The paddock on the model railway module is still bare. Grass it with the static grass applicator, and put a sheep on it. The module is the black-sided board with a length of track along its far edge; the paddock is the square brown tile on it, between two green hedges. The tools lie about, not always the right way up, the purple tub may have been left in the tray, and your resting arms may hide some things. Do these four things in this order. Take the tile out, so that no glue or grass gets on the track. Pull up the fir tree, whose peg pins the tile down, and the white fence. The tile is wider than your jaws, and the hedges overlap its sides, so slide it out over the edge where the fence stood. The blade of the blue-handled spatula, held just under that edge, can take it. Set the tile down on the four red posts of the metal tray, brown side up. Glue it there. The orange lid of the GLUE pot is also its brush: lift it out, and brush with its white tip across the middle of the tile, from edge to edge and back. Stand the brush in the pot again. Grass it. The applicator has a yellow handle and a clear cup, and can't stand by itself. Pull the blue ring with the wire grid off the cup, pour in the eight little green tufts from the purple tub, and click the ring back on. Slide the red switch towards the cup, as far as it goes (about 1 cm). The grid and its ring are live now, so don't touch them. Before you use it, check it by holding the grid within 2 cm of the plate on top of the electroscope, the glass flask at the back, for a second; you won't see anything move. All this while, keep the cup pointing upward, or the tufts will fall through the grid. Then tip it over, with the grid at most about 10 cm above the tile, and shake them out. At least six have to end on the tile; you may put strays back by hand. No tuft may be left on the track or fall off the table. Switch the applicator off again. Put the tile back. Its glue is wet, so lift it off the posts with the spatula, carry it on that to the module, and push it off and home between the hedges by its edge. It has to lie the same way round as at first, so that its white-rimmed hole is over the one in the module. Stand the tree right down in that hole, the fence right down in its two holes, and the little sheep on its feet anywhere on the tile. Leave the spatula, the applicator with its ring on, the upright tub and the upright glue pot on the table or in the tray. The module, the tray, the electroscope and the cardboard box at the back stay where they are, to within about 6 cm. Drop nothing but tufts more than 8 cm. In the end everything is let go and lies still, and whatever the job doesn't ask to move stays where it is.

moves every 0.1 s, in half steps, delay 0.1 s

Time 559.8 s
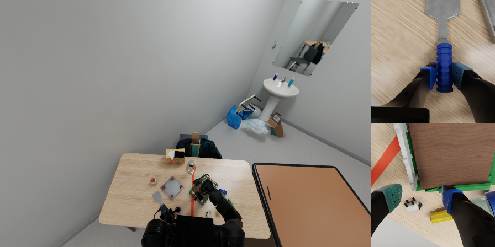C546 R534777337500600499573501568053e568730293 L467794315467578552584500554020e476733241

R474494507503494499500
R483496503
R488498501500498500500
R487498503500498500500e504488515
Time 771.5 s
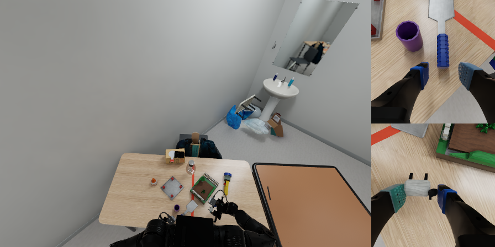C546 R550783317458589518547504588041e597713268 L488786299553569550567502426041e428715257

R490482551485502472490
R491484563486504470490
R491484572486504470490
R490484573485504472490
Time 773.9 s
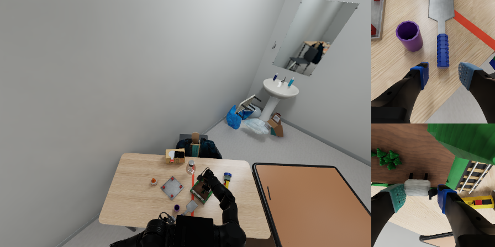C546 R552784350523596486556499583041e561717309 L488786299553569550567502426041e428715257

R492502503
R493502501
R495502502
R495504502500498504514
R493504501500498504514
R496502500499500502512
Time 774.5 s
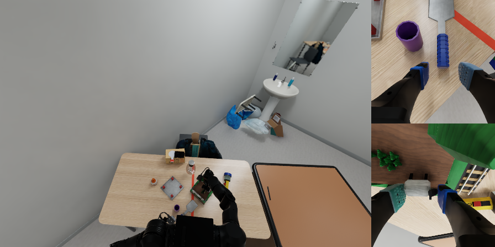C546 R552784351522597487556499583052e561717309 L488786299553569550567502426041e428715257

hold
hold
hold
hold
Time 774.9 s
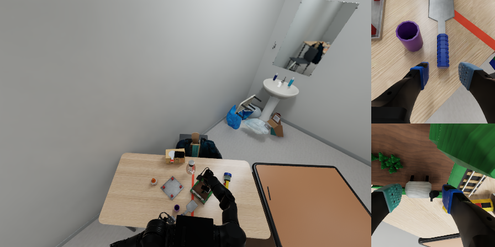C546 R552784350522597486555499583054e561717309 L488786299553569550567502426041e428715257

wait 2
R497488501500502500500
R496476503
R491456509
R491442513
R488428519505502503500
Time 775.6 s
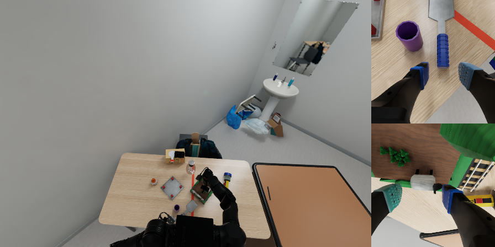C546 R550778350523596484555501583054e563716310 L488786299553569550567502426041e428715257

R487422516
R491430513
R494442513e520462514
R496466507e514470512
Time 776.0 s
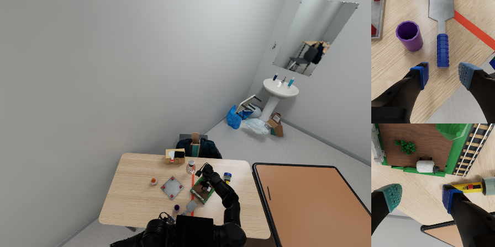C546 R547766351520597484556502583054e565712311 L488786299553569550567502426041e428715257

R508482511
R504496504
hold
hold
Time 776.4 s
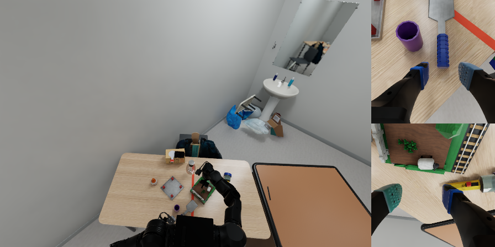C546 R548764352521597485555501583054e567709312 L488786299553569550567502426041e428715257

hold
hold
hold
hold
hold
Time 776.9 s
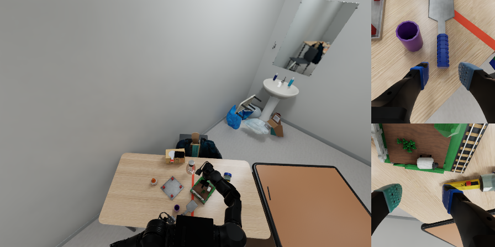C546 R548764352521597485556500583054e567709312 L488786299553569550567502426041e428715257

hold
hold
hold
hold
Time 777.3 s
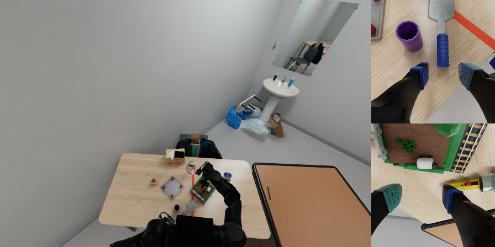C546 R548764352521597485556500583054e567709312 L488786299553569550567502426041e428715257

hold
hold
hold
hold
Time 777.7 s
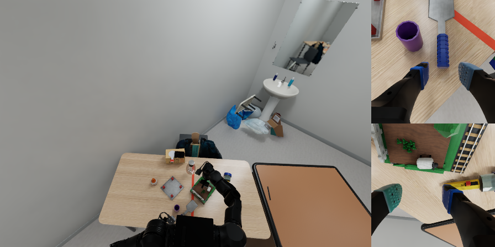C546 R548764352521597486556500583054e567709312 L488786299553569550567502426041e428715257

hold
hold
hold
hold
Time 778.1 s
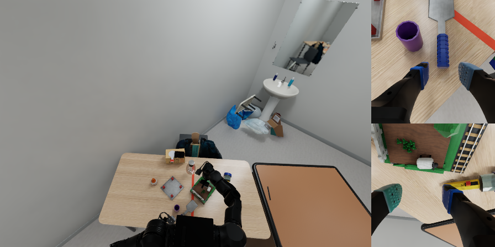C546 R548764352521597486556500583054e567709312 L488786299553569550567502426041e428715257

done
